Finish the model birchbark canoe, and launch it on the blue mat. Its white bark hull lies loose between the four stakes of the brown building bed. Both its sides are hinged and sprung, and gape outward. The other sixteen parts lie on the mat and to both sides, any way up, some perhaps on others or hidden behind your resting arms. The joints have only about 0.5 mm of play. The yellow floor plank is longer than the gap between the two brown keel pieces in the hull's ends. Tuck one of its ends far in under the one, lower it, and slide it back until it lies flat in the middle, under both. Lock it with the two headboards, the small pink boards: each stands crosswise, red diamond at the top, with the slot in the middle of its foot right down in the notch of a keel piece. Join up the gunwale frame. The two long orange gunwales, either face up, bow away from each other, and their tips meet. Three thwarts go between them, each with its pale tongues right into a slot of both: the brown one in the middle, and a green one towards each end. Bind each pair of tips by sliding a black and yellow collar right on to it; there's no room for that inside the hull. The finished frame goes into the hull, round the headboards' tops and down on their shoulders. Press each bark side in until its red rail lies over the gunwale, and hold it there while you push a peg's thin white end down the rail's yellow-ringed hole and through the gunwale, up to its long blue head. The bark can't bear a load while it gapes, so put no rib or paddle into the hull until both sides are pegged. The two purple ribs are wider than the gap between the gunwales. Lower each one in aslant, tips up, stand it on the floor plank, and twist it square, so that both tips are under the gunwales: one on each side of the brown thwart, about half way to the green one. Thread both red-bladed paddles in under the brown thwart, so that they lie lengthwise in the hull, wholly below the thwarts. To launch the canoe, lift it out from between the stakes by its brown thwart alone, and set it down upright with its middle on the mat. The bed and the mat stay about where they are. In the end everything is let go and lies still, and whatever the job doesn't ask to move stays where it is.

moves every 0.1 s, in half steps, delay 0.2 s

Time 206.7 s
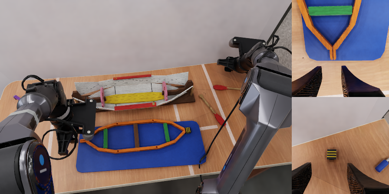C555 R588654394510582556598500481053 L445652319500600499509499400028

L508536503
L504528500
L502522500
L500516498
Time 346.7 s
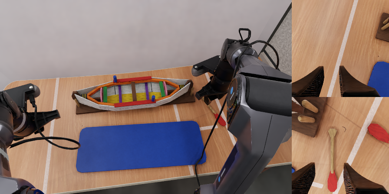C555 R558651353500600501589499546042 L419635318480594528590506543023

R502506498
R500504500
hold
hold
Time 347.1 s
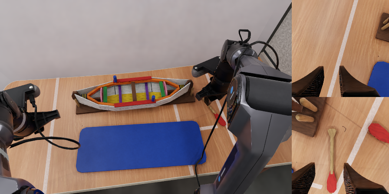C555 R558652353500600501589499546042 L419635318480594528590506543023

hold
hold
R490514515500500500480
R483530532500500500480
R482540534500502500490
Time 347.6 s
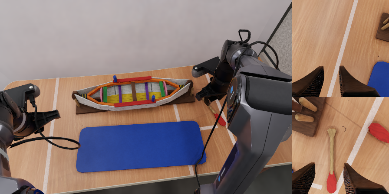C555 R558653353500600500589500546037 L419635318480594528590506543023

R485538531
R490530521
R494522516
R497514512
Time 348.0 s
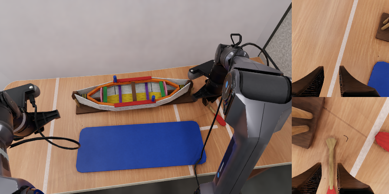C555 R556660356500600499589501546023 L419635318480594528590506543023

R497508508
R496504504
R496500502
R496500502
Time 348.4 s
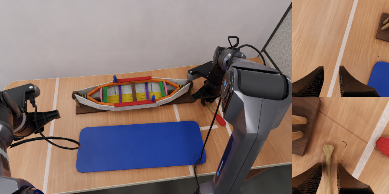C555 R556662358500600500589500546023 L419635318480594528590506543023

R496500502
R496500502
R496500502
hold
hold
